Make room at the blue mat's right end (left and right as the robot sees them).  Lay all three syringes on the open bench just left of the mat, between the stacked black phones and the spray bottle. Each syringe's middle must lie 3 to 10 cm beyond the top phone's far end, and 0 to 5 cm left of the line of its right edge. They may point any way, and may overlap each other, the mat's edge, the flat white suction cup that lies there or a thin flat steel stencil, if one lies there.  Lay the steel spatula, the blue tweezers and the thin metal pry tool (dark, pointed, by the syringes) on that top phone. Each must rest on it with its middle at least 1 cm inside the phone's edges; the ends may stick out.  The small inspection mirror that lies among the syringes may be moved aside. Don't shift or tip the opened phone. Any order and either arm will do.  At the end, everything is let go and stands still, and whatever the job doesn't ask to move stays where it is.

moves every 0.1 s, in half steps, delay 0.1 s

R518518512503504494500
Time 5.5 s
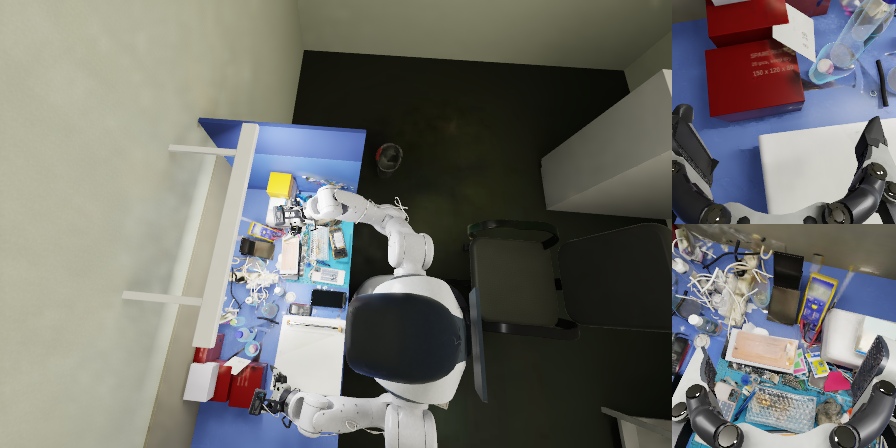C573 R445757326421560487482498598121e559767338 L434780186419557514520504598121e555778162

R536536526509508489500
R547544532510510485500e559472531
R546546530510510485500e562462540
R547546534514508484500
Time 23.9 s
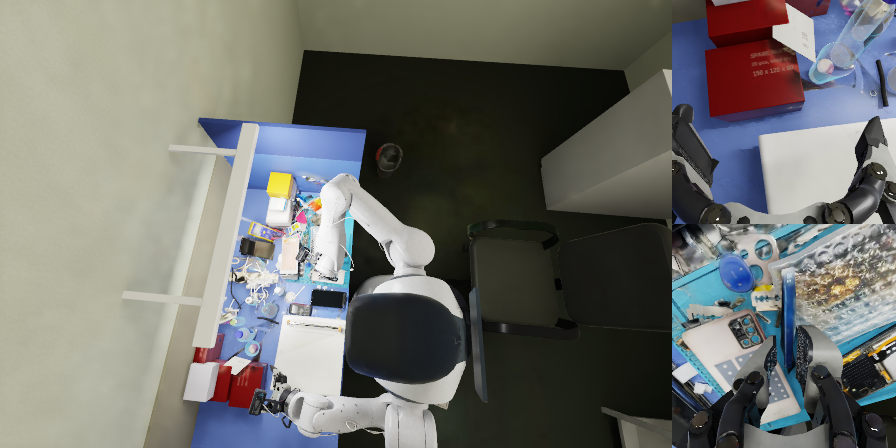C573 R481827303482597519541490590016e506700339 L434780186419557514520504598121e555778162

R504504501500500500495
R506502501500500498484
R504502499500500498487e495494493
R504502499500500498492e495494493
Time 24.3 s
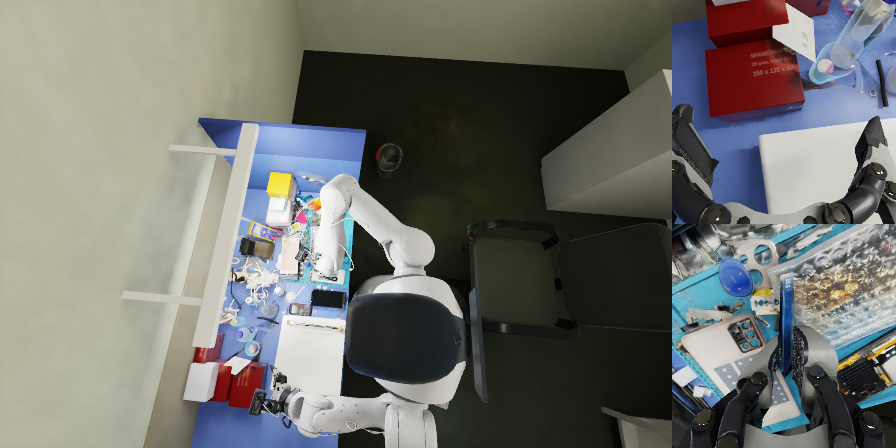C573 R481827303482597519542490590009e506700338 L434780186419557514520504598121e555778162

R504502499500500500492
R504502499498500500492
R504488497
R503472496
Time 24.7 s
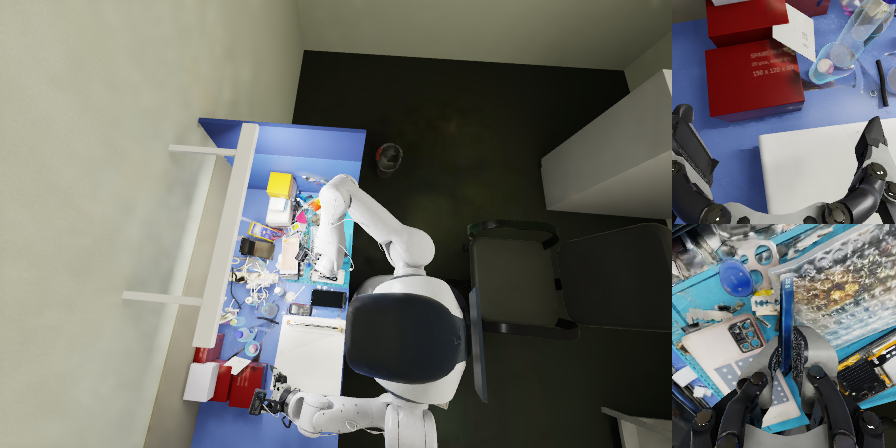C573 R481827303482597518541491591009e506698338 L434780186419557514520504598121e555778162

R500462488
R498460482
R498474484e498476488
R497490492e494486489
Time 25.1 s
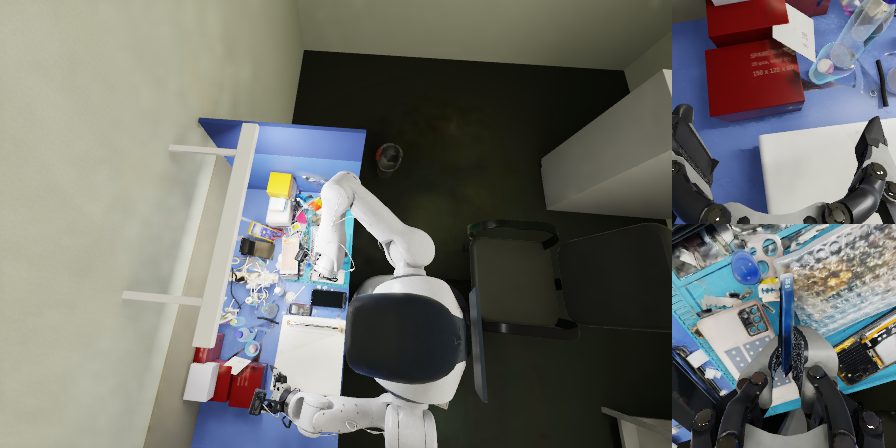C573 R481820300482597518542491590009e507695338 L434780186419557514520504598121e555778162

hold
hold
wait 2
R511490476500484498492
R520482455499468496492
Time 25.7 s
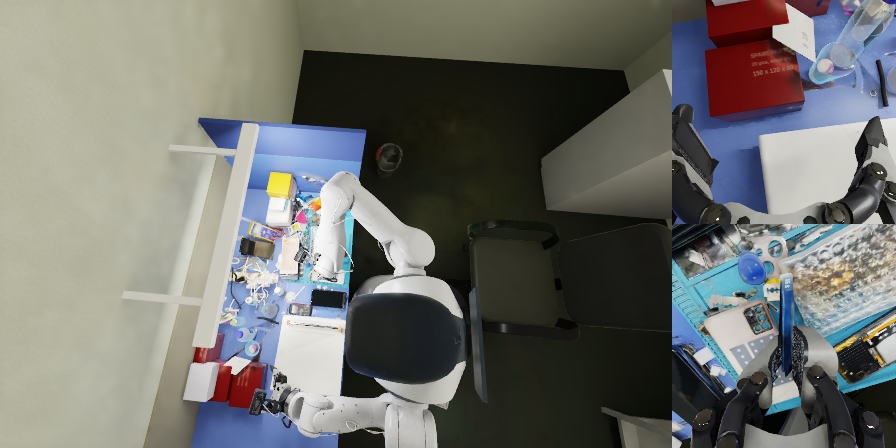C573 R482820299482597518538491592009e506693336 L434780186419557514520504598121e555778162

R526482440497462494492
R524488438497462496492
R526492438497460496492e475480449
R528494438497460494492e474480443
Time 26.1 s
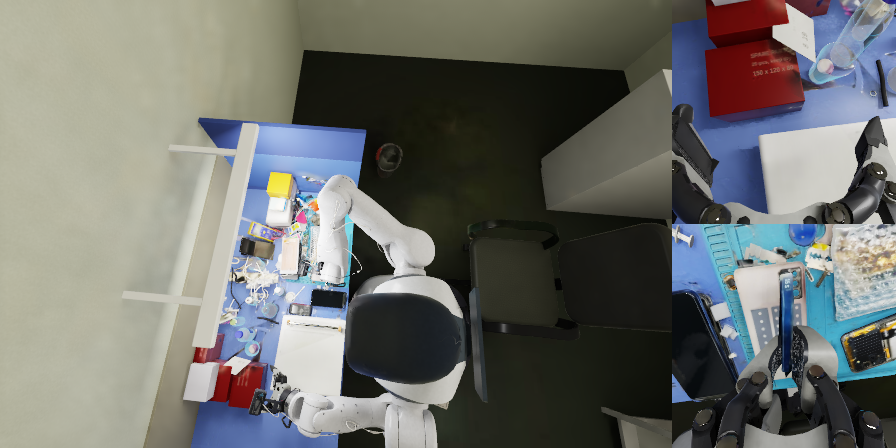C573 R487817287481598510512492599009e503689329 L434780186419557514520504598121e555778162

R527496442499460496492
R526498440499460496492
R530500436497460494492
R530502436497462494492
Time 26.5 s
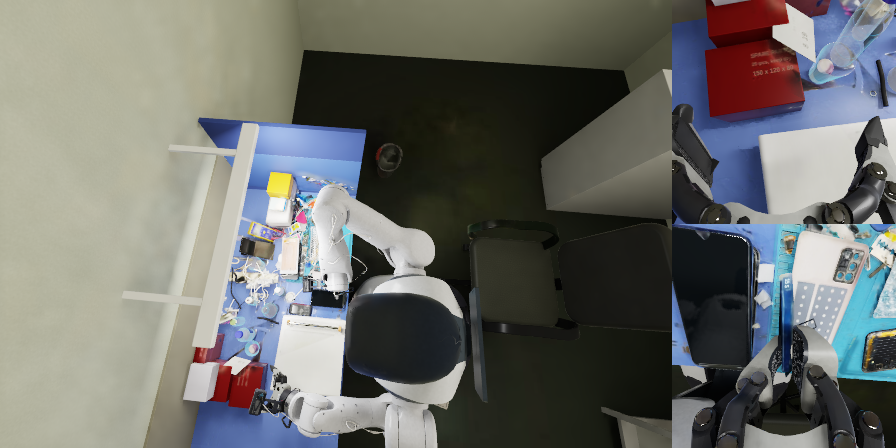C573 R492816275482598504484493598009e498687319 L434780186419557514520504598121e555778162

R530506437497462496492
R529506442497464496492
R521506461499476496492
R516508468499480496492
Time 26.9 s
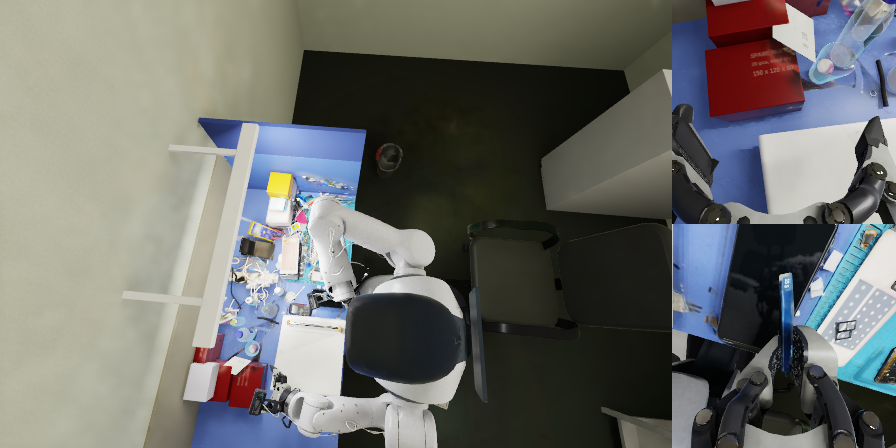C573 R498817264484599499462495592009e495687310 L434780186419557514520504598121e555778162

R514510468498480498492
R514508470498480498492
R509506479500486498492
R502510488
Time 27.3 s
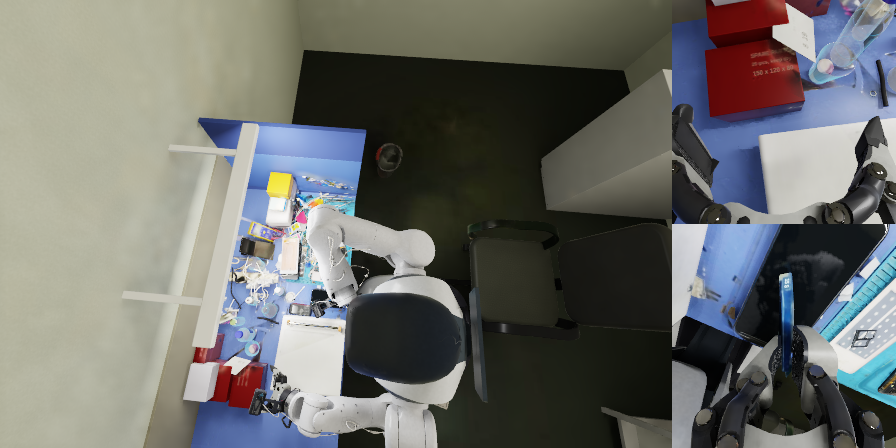C573 R500819260486599497451496587009e494688305 L434780186419557514520504598121e555778162

R501516494
R501516496
R502514498
R502512498
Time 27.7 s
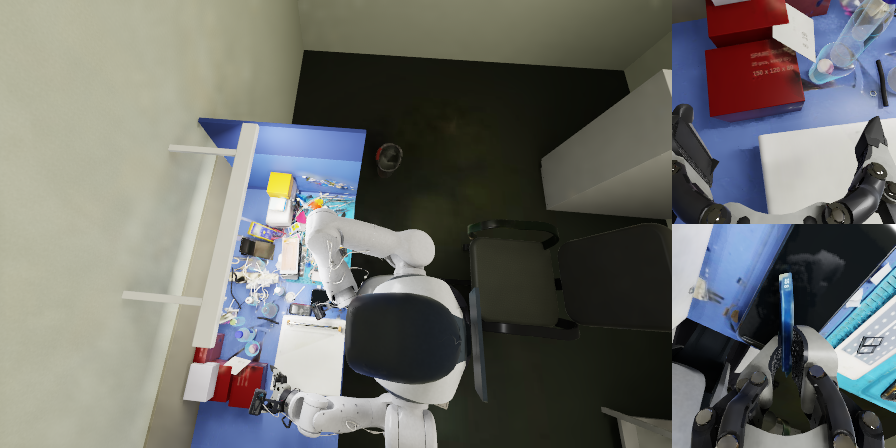C573 R500821259486599497450496587009e493690304 L434780186419557514520504598121e555778162

R502512500
R500514500
R500510498
R500506498500500500514
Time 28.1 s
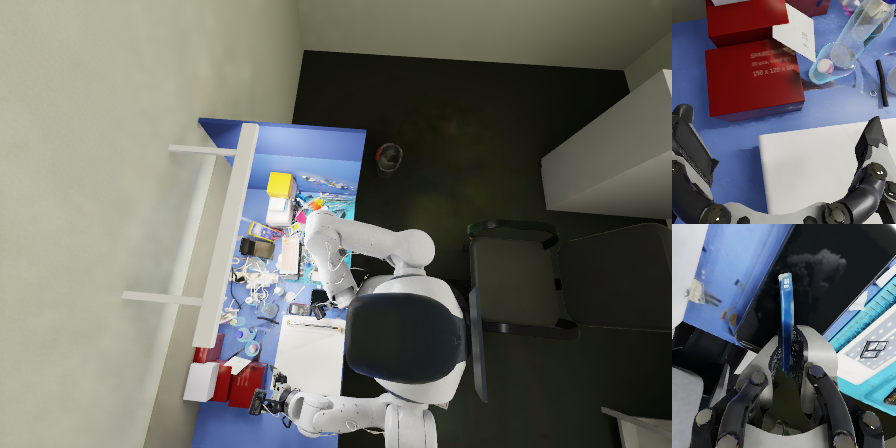C573 R500823259486599497450496587009e492692303 L434780186419557514520504598121e555778162

R500504498500500500512
R500504498500500500509
hold
hold
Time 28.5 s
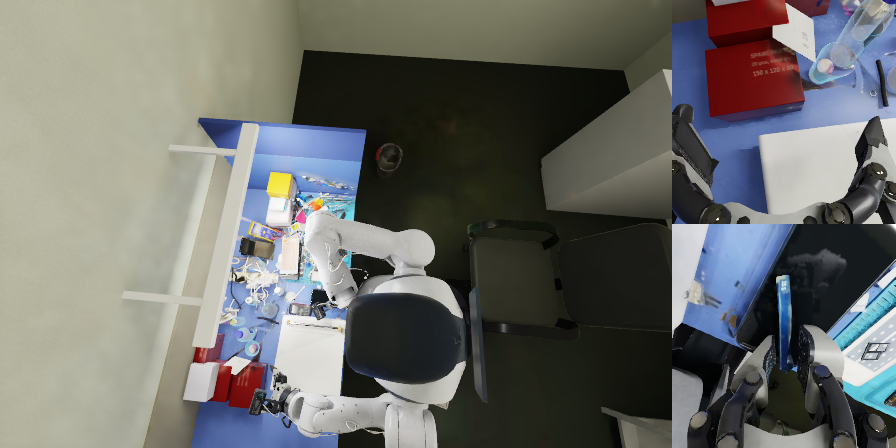C573 R500823259486599497450496587019e492691303 L434780186419557514520504598121e555778162

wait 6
R500478514
R499458526
R496460549502498500500
R494474563
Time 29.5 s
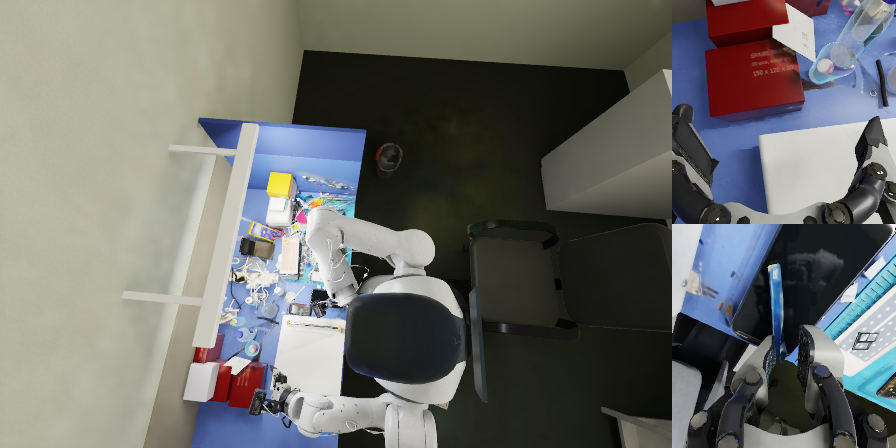C573 R500818263486599497449496586019e494687306 L434780186419557514520504598121e555778162

R494486575504500501500
R496488577
R498490575504500499492e526476545
R496490575506500499492e526478545
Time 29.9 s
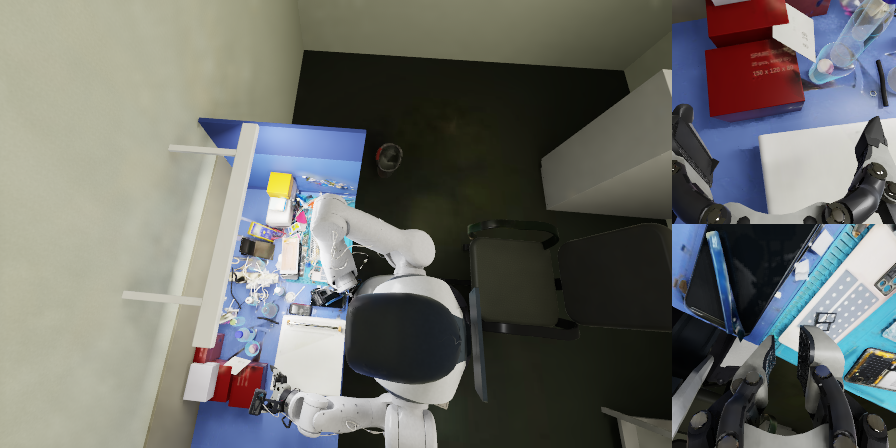C573 R499816277486599499447493585017e499680313 L434780186419557514520504598121e555778162

R498492573504502499495
R498494573
R498494575504502499500
R498494575
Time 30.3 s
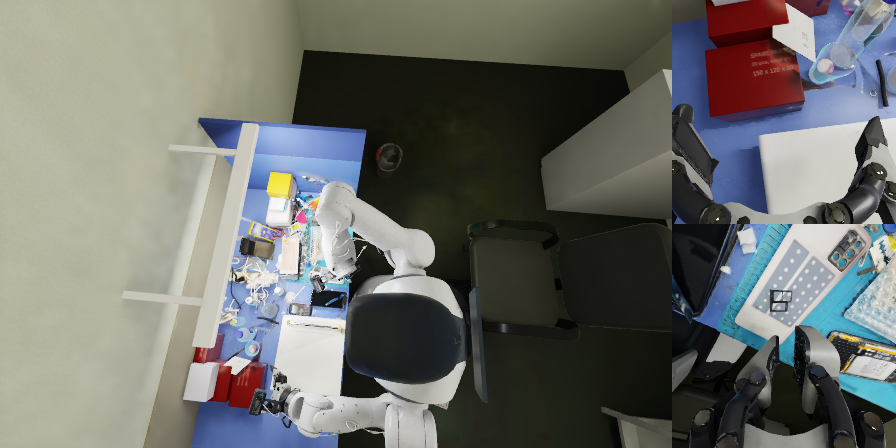C573 R499815291486599501447492585012e503676319 L434780186419557514520504598121e555778162

R496496575504500499500
R496496575
R494496575504500501500e527490533
R494496575e527492537
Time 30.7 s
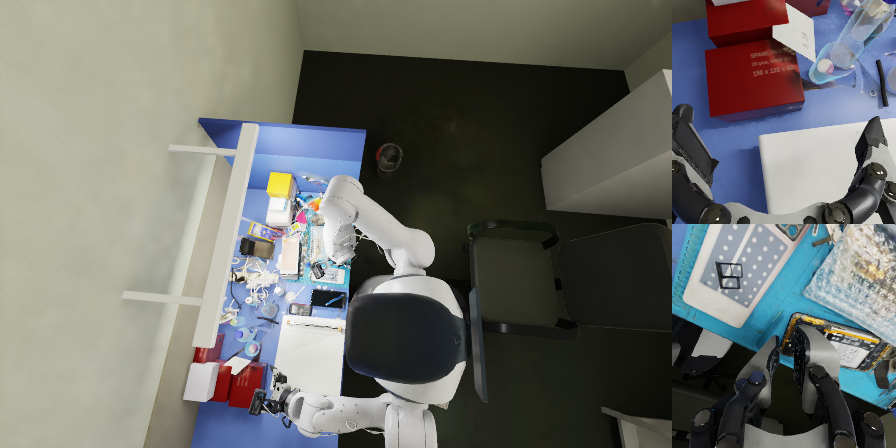C573 R498815306486599503446490583012e507673323 L434780186419557514520504598121e555778162

R496498573504502501500
R494498575
R496500573504500499500
R494500575
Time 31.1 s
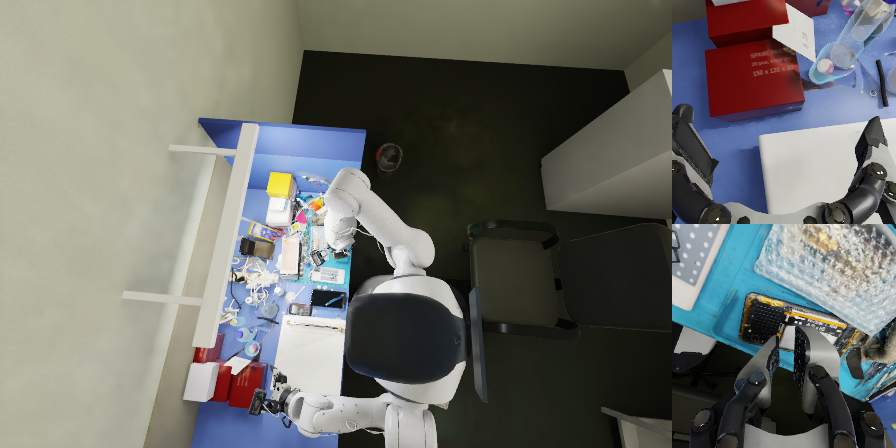C573 R498815320486599505445488583012e511672328 L434780186419557514520504598121e555778162

R494500573504500501500e522500531
R494500575e525502535
R495500571502502502500
R496500573504500501500
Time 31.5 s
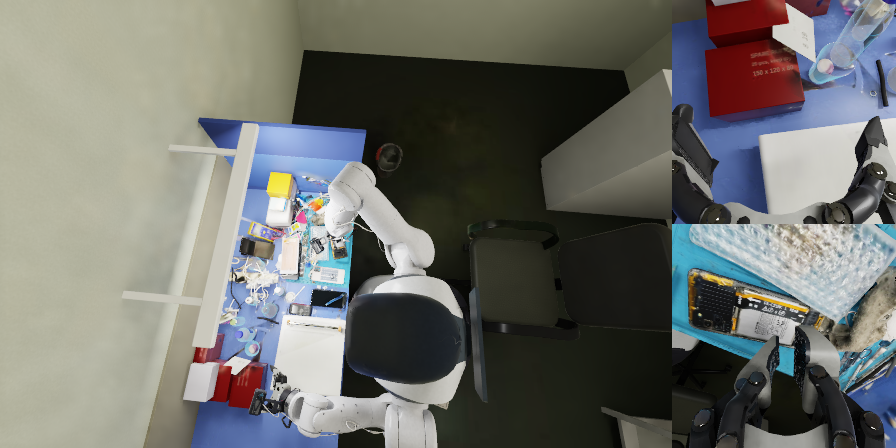C573 R497815334485599507444486582012e514672332 L434780186419557514520504598121e555778162

R496502573
R496504573504500499500
R498506575e518512532
R498506573504500499500e521514536
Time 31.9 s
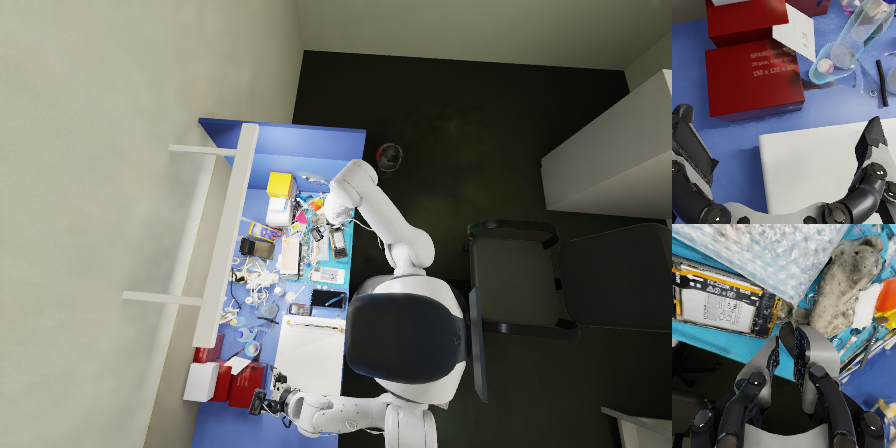C573 R496816348485598509443484580012e516674335 L434780186419557514520504598121e555778162

R498506573
R495506571504500501500
R498510573
R499512571
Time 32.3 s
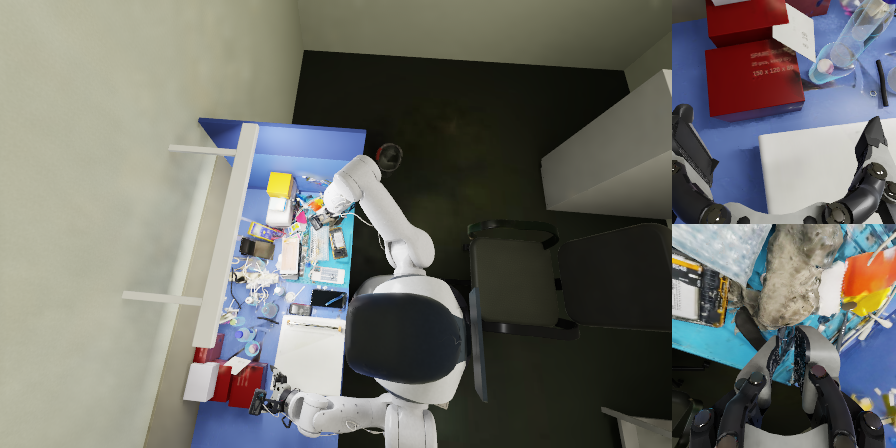C573 R494817362485598511443482580012e518677340 L434780186419557514520504598121e555778162

R500508544
R501510538504500499500e513516522
R499512538e515518524
R497512541
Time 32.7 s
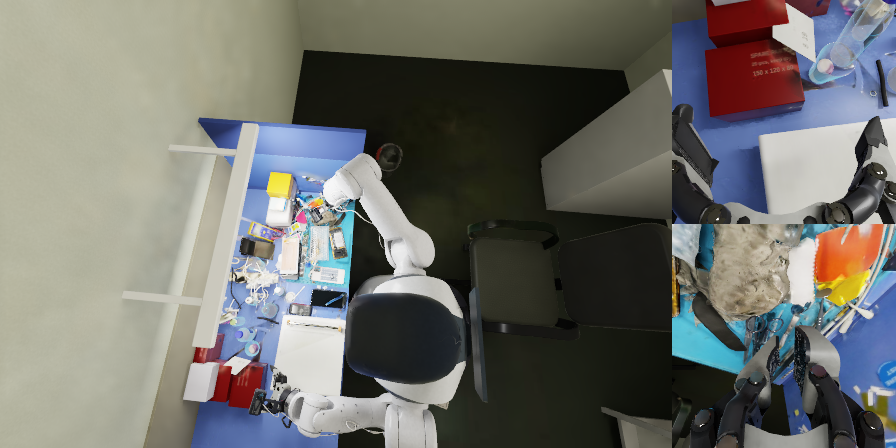C573 R494819372485598513442480579012e519680343 L434780186419557514520504598121e555778162

R499508524
R500510518
R500512516500500500500
R500512518
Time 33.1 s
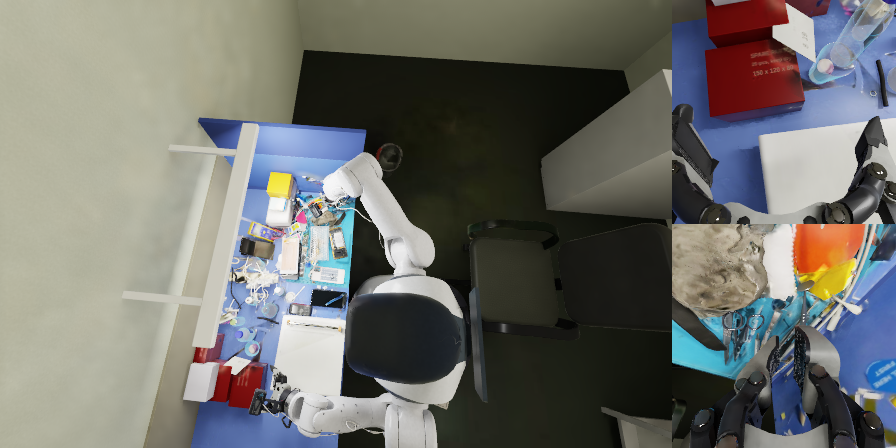C573 R493820377485598514443480579012e520683346 L434780186419557514520504598121e555778162

R500510514
R500508512
R499508508500500500500
R499508508
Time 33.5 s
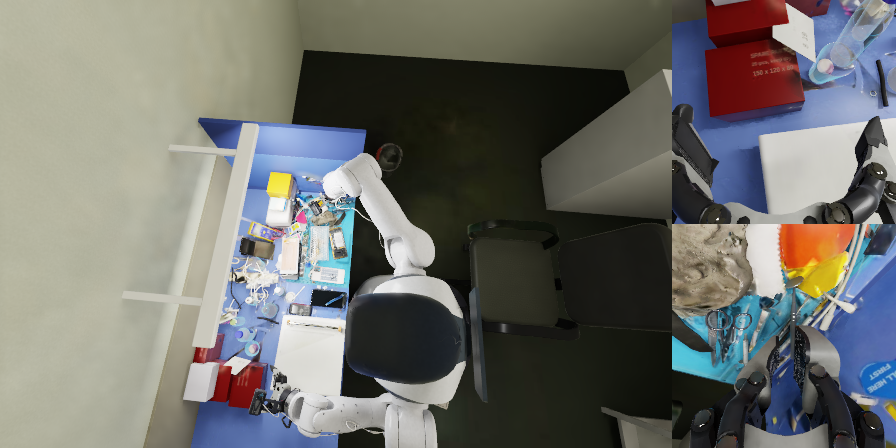C573 R493822380485598514442480579012e520686347 L434780186419557514520504598121e555778162

R499506508
R501506508500500500500
R501504504
hold
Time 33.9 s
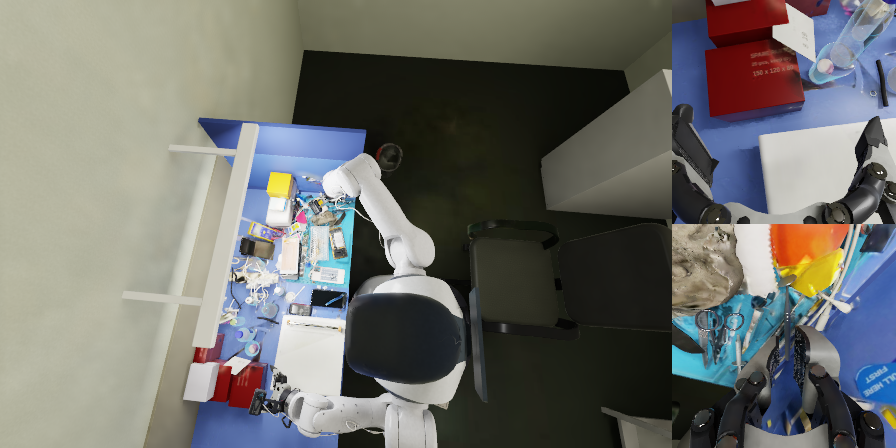C573 R493823381485598514442479579012e520687347 L434780186419557514520504598121e555778162

hold
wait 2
R500516500
R496530503
R499530504
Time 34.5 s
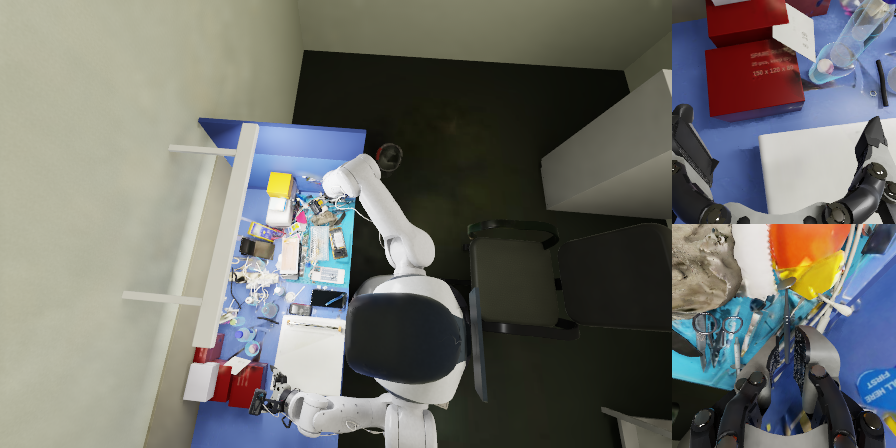C573 R492826381485598514442479579012e519689348 L434780186419557514520504598121e555778162

R499524504
R498516502
R498512500
R500506500
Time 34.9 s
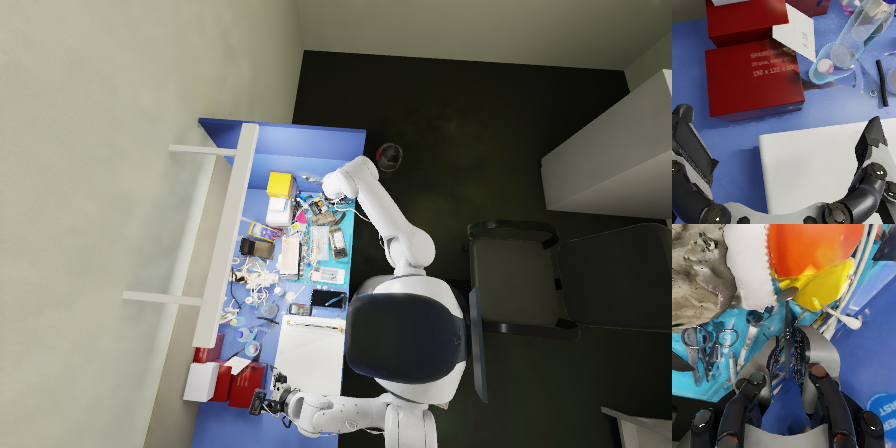C573 R492829382485598514442480579012e519692349 L434780186419557514520504598121e555778162

hold
R500500500500500502488
R500500500500500502488
R502500500500500500495
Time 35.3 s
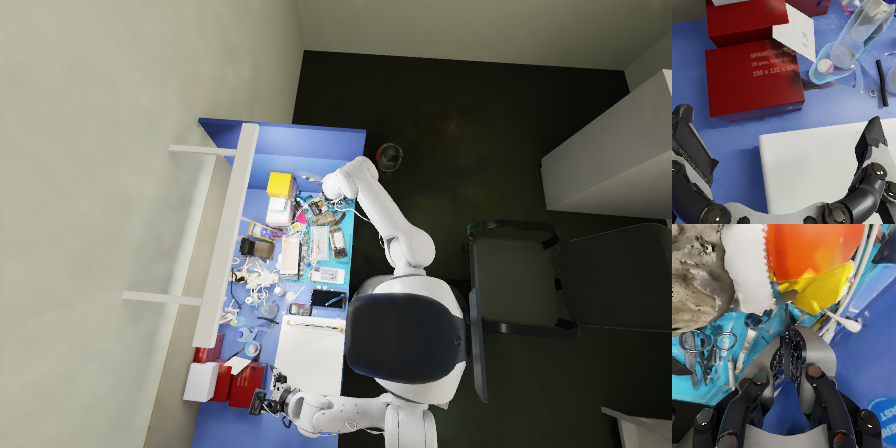C573 R492829382484598514442479579006e519692349 L434780186419557514520504598121e555778162

R502500500500500500495
R502500500500500500495
R502486498
R502472498
R499460492
R496456484
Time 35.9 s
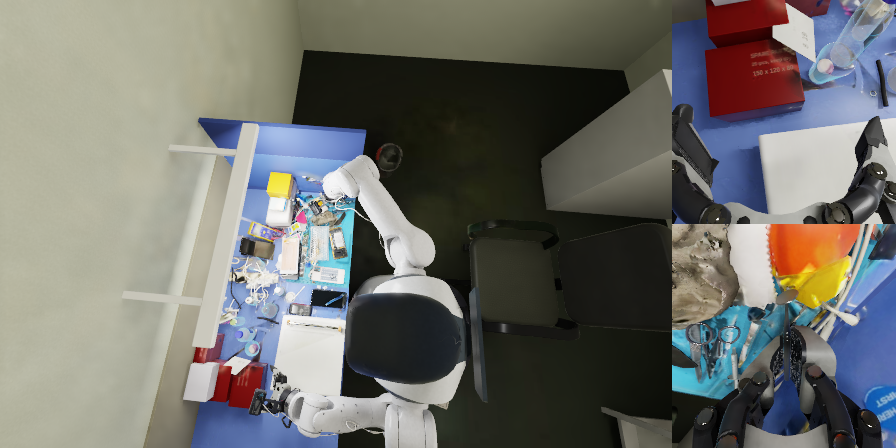C573 R492825381484598514442479579006e520690348 L434780186419557514520504598121e555778162

R496472488e514472498
R497488496e513488504
hold
hold
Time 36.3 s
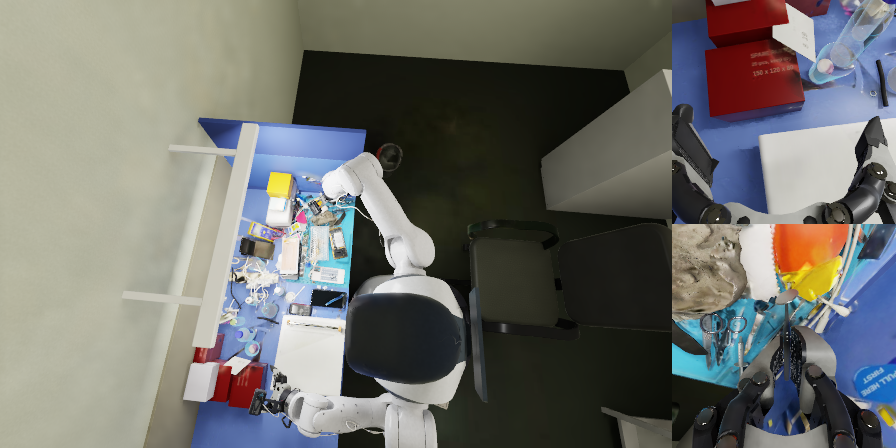C573 R492822380484598514442479579006e521685347 L434780186419557514520504598121e555778162

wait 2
R518494482497486496495
R536490465495474495495
R547490455495470493495
R549492455495468493495
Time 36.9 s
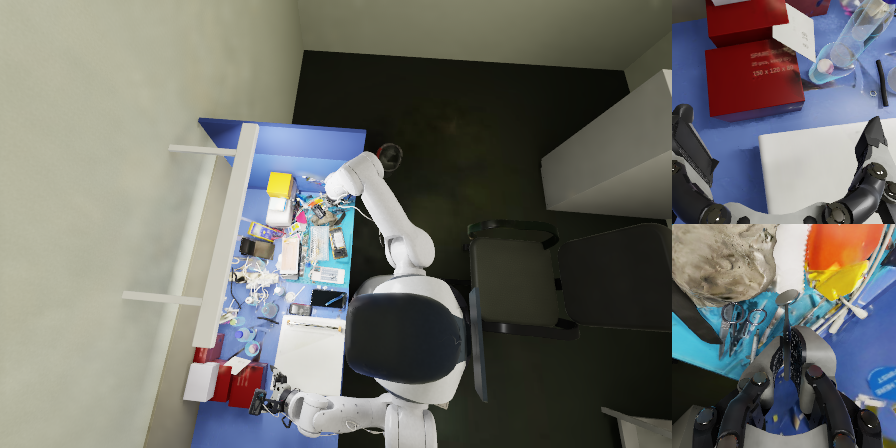C573 R498821374485598509430483570006e521683346 L434780186419557514520504598121e555778162

R549496455495468493495
R549498457495468493495
R549502455495468493495e504490497
R549504455495468493495e504492499
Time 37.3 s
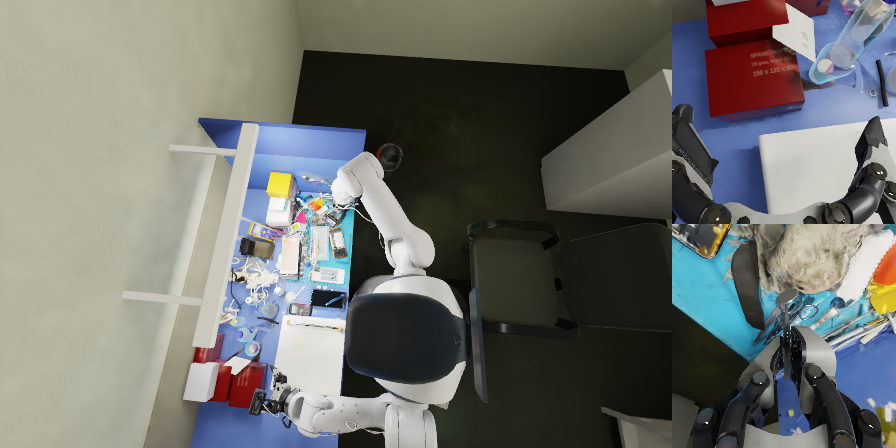C573 R508821365489599503415489551006e520680344 L434780186419557514520504598121e555778162

R547508455495472493495
R541510462495474493495
R531510474497482494495
R524514483497486494495
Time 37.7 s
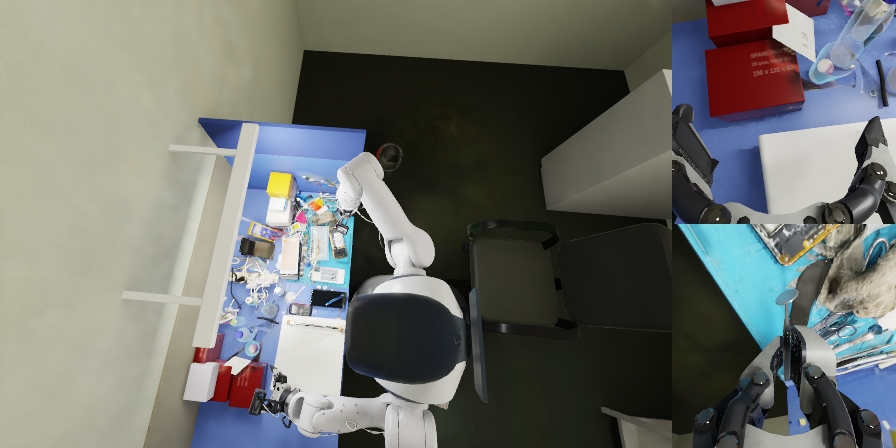C573 R515822357492600498407493535006e520680344 L434780186419557514520504598121e555778162

R520518485497486494495
R515520488497488496495
R509514493500492498495
R506514497
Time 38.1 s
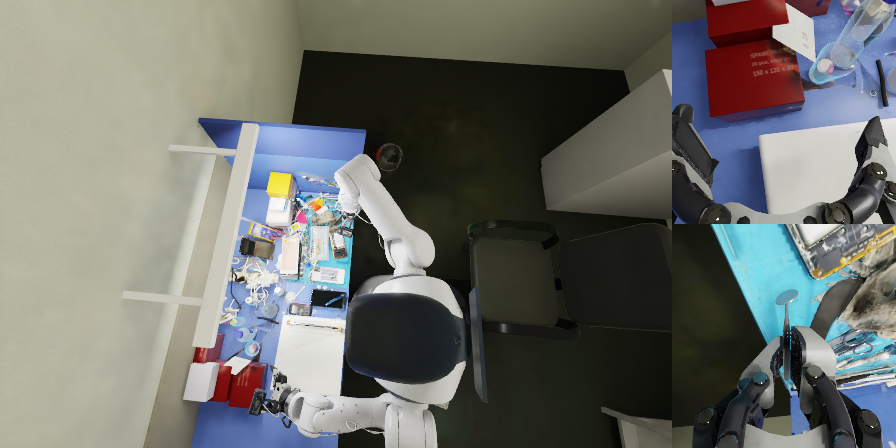C573 R518825355495600496404496527006e518683344 L434780186419557514520504598121e555778162

R504514499e506512511
R504514501e508512513
R502512500
R500510502
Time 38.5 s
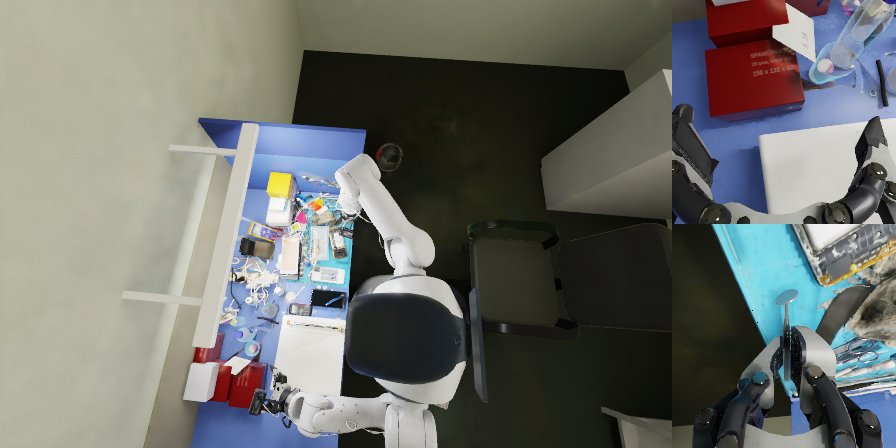C573 R519828355495600496404496527006e519685345 L434780186419557514520504598121e555778162

R500510502
R500512502
R502508502500500500514
R502504502500500500507
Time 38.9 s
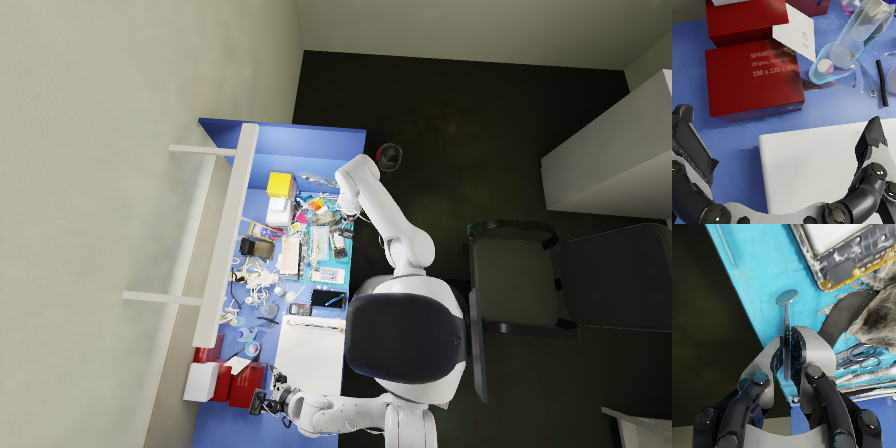C573 R518829355495600496404496527007e519686346 L434780186419557514520504598121e555778162

hold
hold
hold
hold
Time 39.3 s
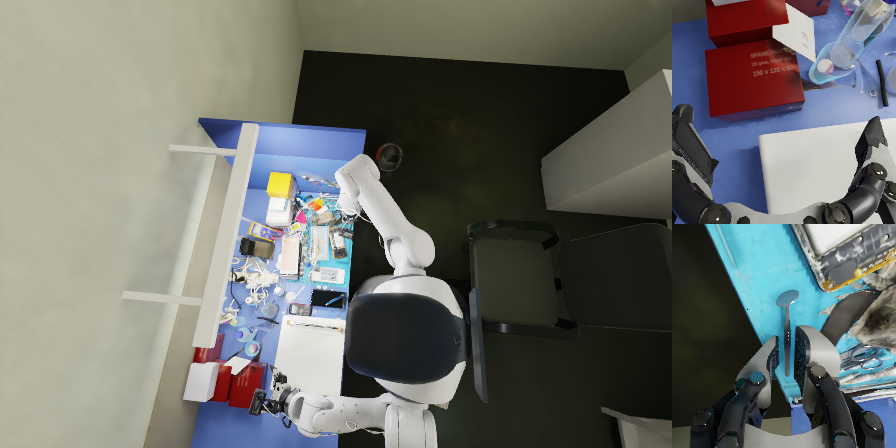C573 R519830355495600496404496527012e519685346 L434780186419557514520504598121e555778162

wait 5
R501478504500508502500
R501458506503514506500
R500458514505524509500
R499470520506532511500
R501480526508534511500
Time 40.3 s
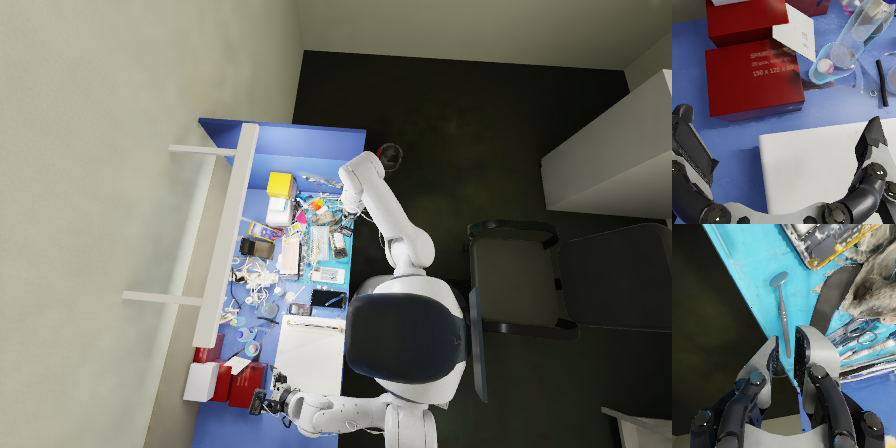C573 R518823357489599500410490542012e523681346 L434780186419557514520504598121e555778162

R503486526508534511500
R505490526506536513500e545492522
R506492527506536513500e548494524
R503494526504536514500
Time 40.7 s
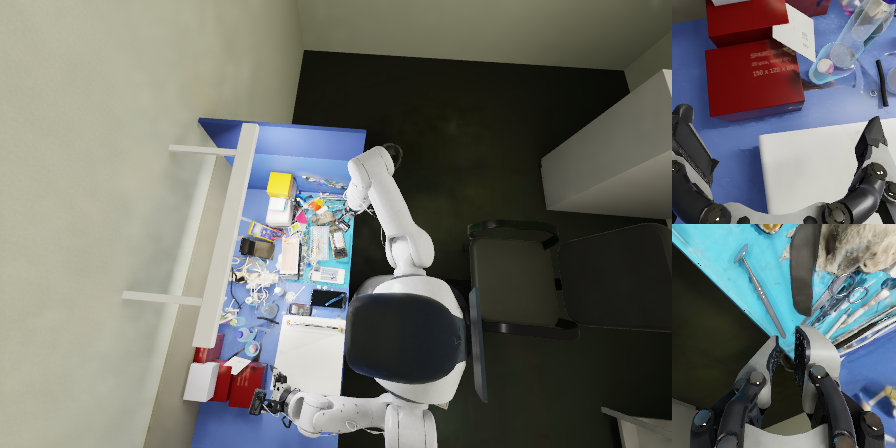C573 R518821363481598509424480562012e530679349 L434780186419557514520504598121e555778162

R501496526504534514500
R504498528506536511500
R506500527506536511500
R503502526506534513500
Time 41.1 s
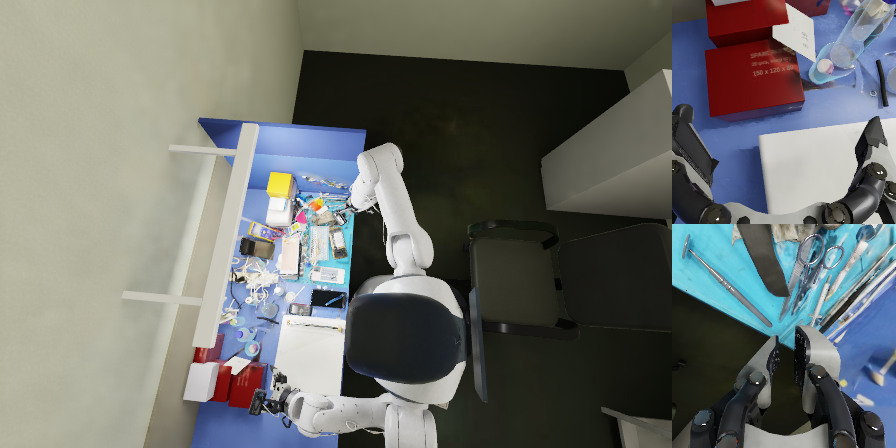C573 R518820370476595519444471577012e537679353 L434780186419557514520504598121e555778162

R505504526506534513500
R505504524504536512500
R503506526504536512500
R499506524506532511500
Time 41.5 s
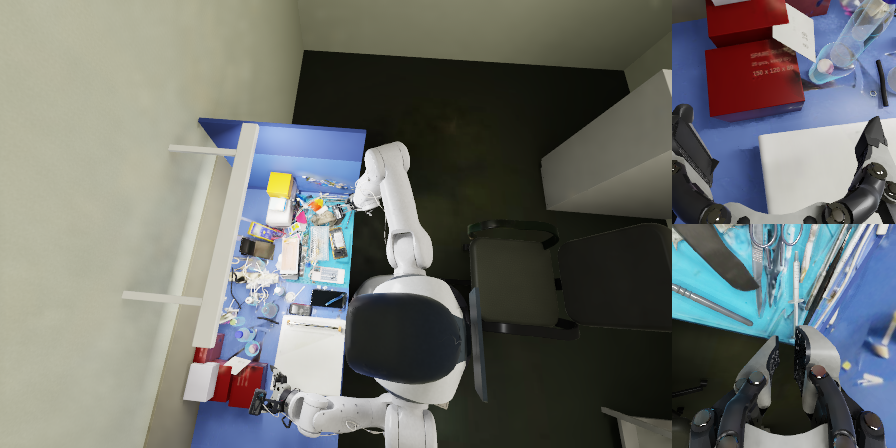C573 R518821376473592529467463587012e542682356 L434780186419557514520504598121e555778162

R501508520505526509500e535520518
R500508514503520508500e532516514
R499504508501514506500
R499504508501512504500
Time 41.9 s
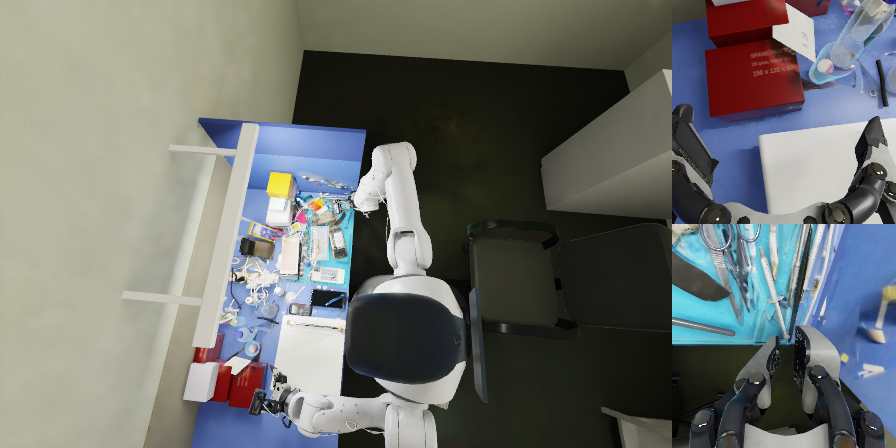C573 R518822379473590536482459590012e547685359 L434780186419557514520504598121e555778162

R499506510501512504500
R499506508503514506500
R497506508503514506500
R495508505501514506500
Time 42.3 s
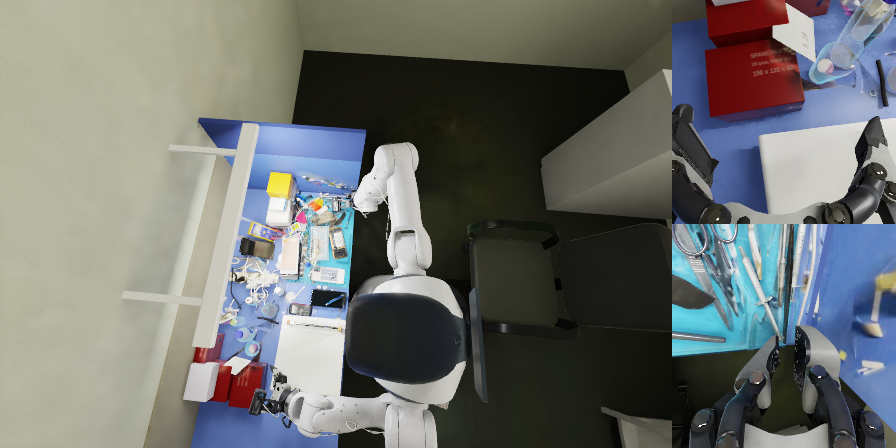C573 R518824381474588540492457590012e549687360 L434780186419557514520504598121e555778162

R495504505501508504500
hold
hold
hold
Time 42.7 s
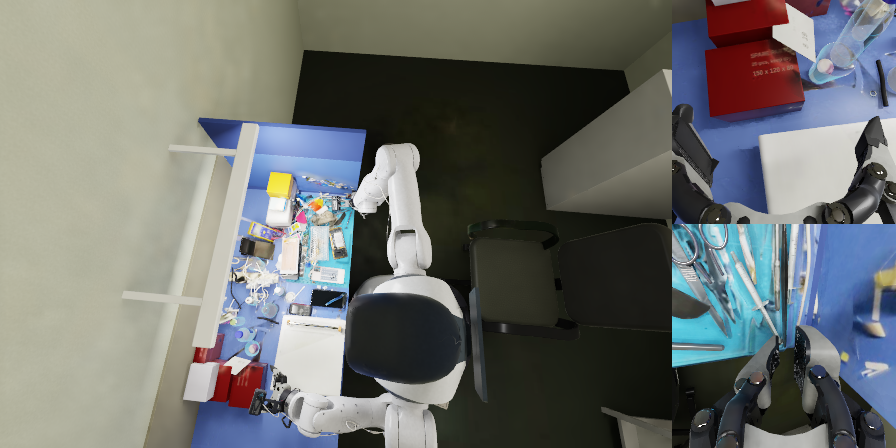C573 R518824382474587541496457590012e551690361 L434780186419557514520504598121e555778162

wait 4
R499514504
R495528511
R497530510
R499524506
R499516504
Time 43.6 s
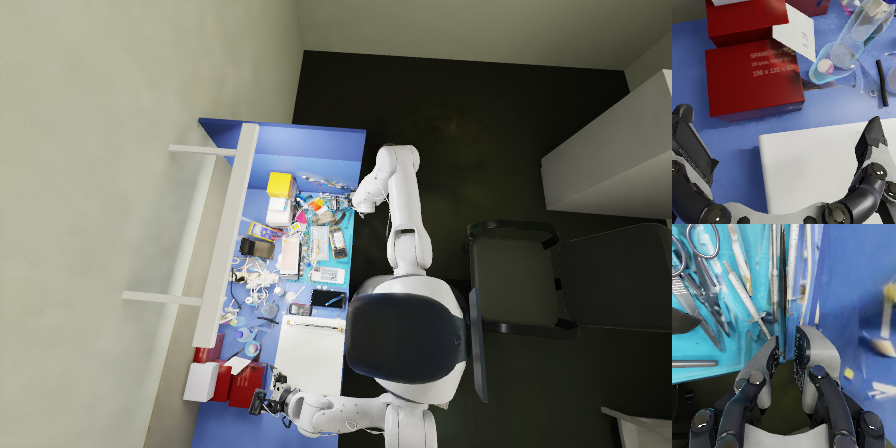C573 R516829384474587541496457590012e552693362 L434780186419557514520504598121e555778162

R498512502
R502508500500502498495
R503508496500502498495
R502504498500500500490
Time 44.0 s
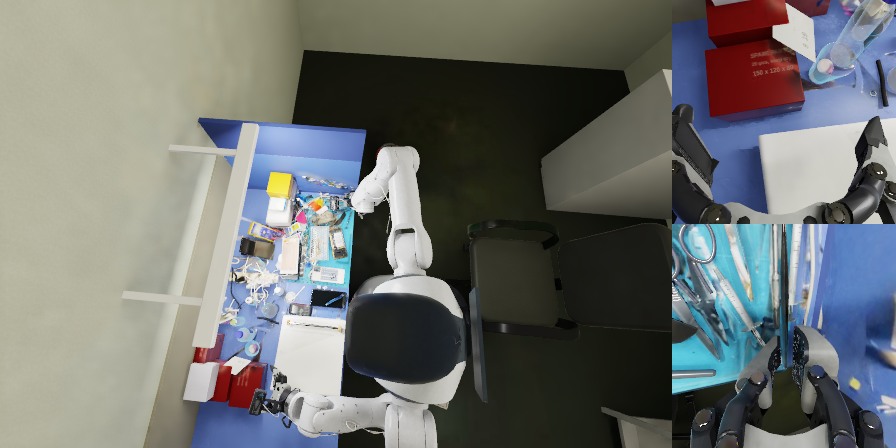C573 R516830384475588541497457590006e552695363 L434780186419557514520504598121e555778162

R502502500500500500494
hold
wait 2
R504486499
R504470499
